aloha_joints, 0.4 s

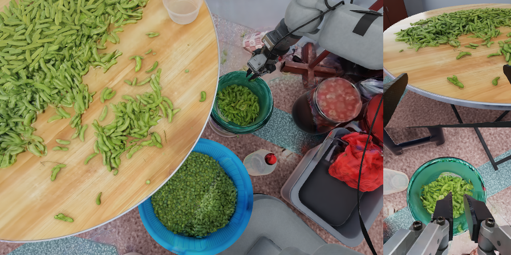R joints 12 19 -62 73 20 -4 -68, 476 -434 688, 9 27 -96, 99 -16 5, 17. L joints 99 -64 -72 -133 -39 32 25, 418 351 906, 93 -21 -29, -22 -98 0, 100. Camera 356 -15 1517, 16 -16 -97, -70 -71 1
[1.730, -1.119, -1.255, -2.321, -0.672, 0.557, 0.439, 1.00, 0.217, 0.333, -1.075, 1.268, 0.350, -0.071, -1.182, 0.16]

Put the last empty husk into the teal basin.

[1.730, -1.119, -1.255, -2.321, -0.672, 0.557, 0.439, 1.00, 0.340, 0.380, -1.009, 1.307, 0.423, -0.180, -1.353, 0.18]
